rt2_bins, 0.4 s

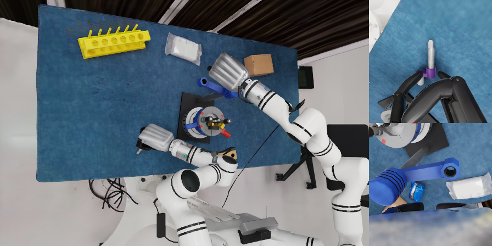R 554 56 269, 10 -31 -95, 53 82 -21, 17, tips -10 99 115, -28 114 144, -26 72 85, -38 80 64, -56 81 57. L 331 235 49, -6 -18 -98, 69 71 -18, 24, tips 23 96 111, 48 122 136, 41 79 83, 54 82 67, 68 86 54. Camera 345 507 967, 6 -42 -91, -1 -91 42

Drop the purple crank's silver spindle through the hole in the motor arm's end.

0 134 130 117 122 129 128 193 128 128 128 128 128 128 128 128 128 128 128 128 128 128 128 128 128 128 128 128 128 175 128 128 128 128 128 128 128 128 128 128 128 128 128 128 128
